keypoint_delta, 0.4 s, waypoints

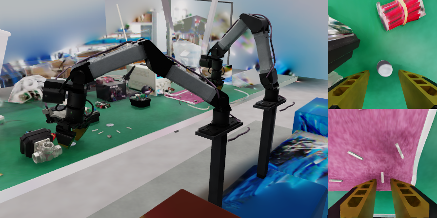R 288 394 1531, -4 100 3, 67 0 74, 27. L -314 392 867, -23 97 9, 23 -3 97, 60. Camera 407, 0 30 95, 100 0 0

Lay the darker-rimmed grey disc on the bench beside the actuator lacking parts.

R495501504499500507494500500 L496505504496501490502498498
